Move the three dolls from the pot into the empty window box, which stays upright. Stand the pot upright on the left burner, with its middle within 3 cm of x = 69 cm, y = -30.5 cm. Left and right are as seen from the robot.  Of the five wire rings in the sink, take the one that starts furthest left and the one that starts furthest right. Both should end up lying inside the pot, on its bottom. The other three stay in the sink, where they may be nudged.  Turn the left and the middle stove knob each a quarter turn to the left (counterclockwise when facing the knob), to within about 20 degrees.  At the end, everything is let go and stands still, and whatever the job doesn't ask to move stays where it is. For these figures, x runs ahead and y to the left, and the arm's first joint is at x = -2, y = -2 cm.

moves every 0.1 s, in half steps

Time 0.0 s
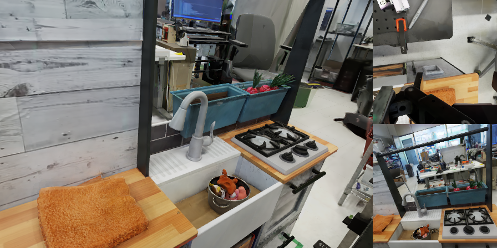C526 R529494283488597479419478445090e629383236

R504502501500516497500
R507502504499534496500
R515504507500548494500
R522506512500556494500
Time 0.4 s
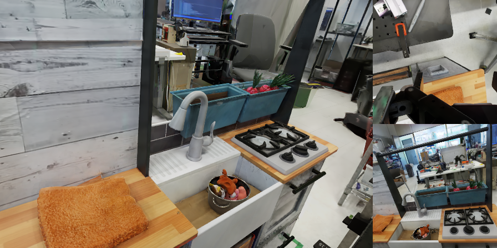C526 R530494284488597479412480457090e629383236

R532506513502560493500
R539504515503562494500
R548504515503562494500
R553506518504562496500
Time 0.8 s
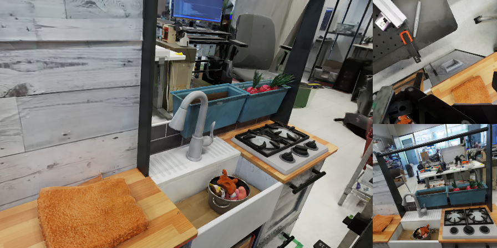C526 R535496287487598482402484484090e631384233

R562508521504562496500
R569510522504562496500
R576512527503562494500
R582512530503562494500
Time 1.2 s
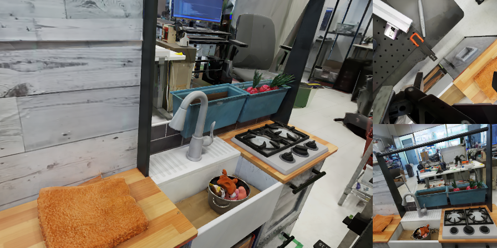C526 R544499291487598486402489513090e634385227

R587514533504562496500
R591516534504560496500
R570510524506546497500
R572512525506542497500
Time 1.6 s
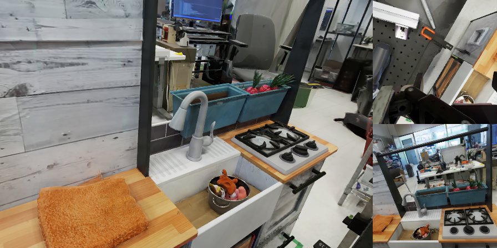C526 R555502296487598489408492538090e635387221

R574514531504544496500
R569514531504540496500
R576518538506540494500
R578520544506542494500
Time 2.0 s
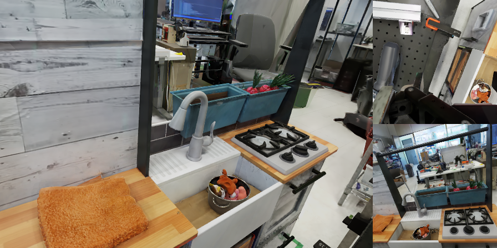C526 R563504299487599490416494553090e635388218

R577520545506540494500
R580526551504540493500
R580528556504540493500
R581532561504540493500
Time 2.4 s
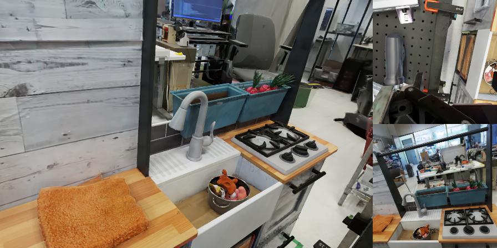C526 R574508307487599494429495570090e632387217

R575540566503538492500
R570546569502538493500
R565550573500538492500
R551542559499530493500
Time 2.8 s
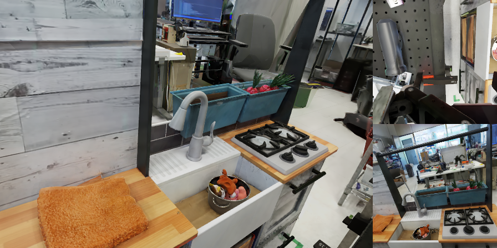C526 R584514316489599498443495582090e627385223

R544542563499530493500
R538542571497530494500
R538546583499534493500
R533540571497528494500
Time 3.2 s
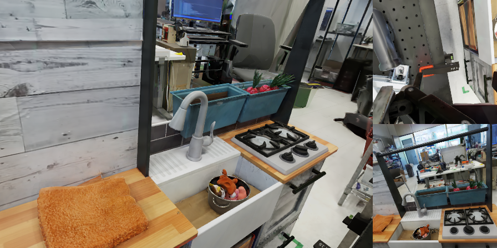C526 R590519323491600499454496589090e623383232

R528546575497528494500
R524550580497530494500
R524554588497534494500
R517548575497528494500
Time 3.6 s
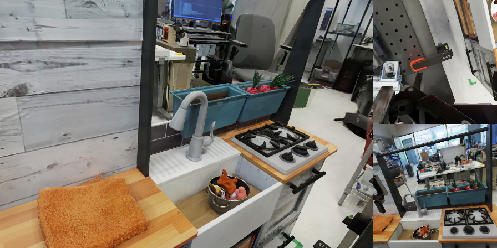C526 R594525334493600500469498595090e620383248

R514552578497528494500
R510554582497530494500
R511558589499534496500
R507548576499528496500
